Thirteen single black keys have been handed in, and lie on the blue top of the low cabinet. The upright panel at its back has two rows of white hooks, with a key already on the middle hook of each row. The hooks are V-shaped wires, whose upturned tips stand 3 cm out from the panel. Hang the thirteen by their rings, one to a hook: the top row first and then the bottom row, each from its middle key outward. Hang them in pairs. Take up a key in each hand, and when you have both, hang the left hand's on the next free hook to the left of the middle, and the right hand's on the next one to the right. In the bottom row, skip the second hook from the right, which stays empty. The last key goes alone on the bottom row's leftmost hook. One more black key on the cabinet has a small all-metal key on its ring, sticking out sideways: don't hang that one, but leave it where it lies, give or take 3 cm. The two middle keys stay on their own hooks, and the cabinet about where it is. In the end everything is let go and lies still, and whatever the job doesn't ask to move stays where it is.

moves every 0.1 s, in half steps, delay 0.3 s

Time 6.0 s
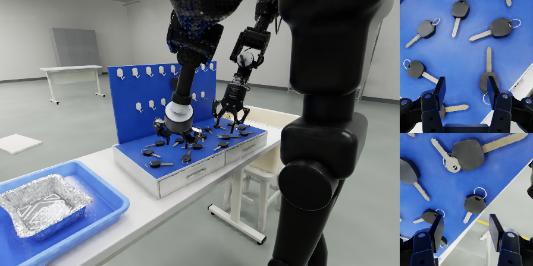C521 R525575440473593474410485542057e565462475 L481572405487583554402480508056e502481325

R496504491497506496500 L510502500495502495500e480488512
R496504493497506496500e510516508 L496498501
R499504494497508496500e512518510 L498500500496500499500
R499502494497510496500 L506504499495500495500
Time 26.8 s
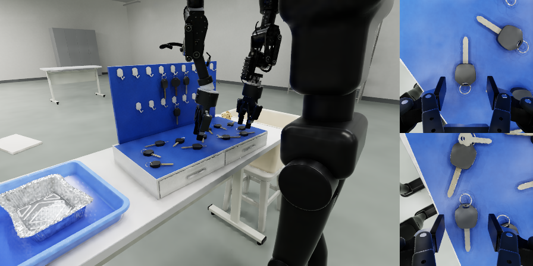C521 R539576460478597492533500406054e566455475 L498576427481598495521499402055e497449405

R500524502 L504526499
R500522502 L504524499
R500516502e510520510 L502518500
R500512502e513516512 L504514497
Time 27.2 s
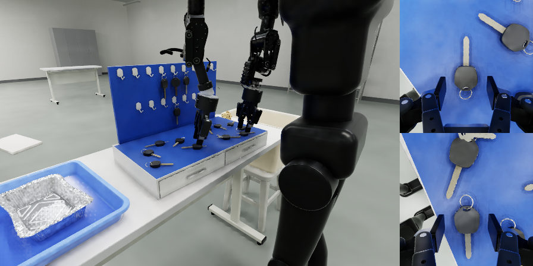C521 R539581460478597491534499406054e565459476 L498581427481598495521499402055e498453405

R500506502 L502508500
hold
R499500504500500500465 L500500500502500500461
R498500502500500500465 L500500500500500500461
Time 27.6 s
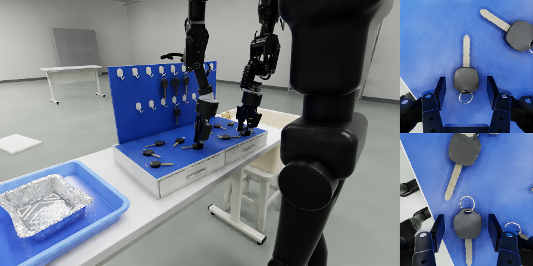C521 R539583459478597491534499406054e566462477 L498584427481598494521499402055e499455405

R500500502500500500476 L500500498500500500474
R500500502500500500488 L500500500500500500485
R500500502500500500488 L502500500500500500485
R500500500500500500488 L500500500500500500485
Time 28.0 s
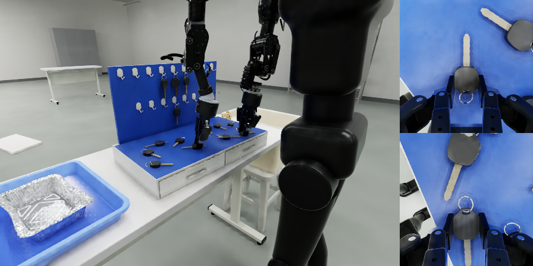C521 R539583460478597491534499406033e566462477 L498584427481598495521499402033e498455405

R500494500 L500494500
R500486500 L500486500
R500478502 L498478500
R500472500 L498474502
R496474501500506512490 L497474505508490500490
R493476504503512524490 L495478507516482501490
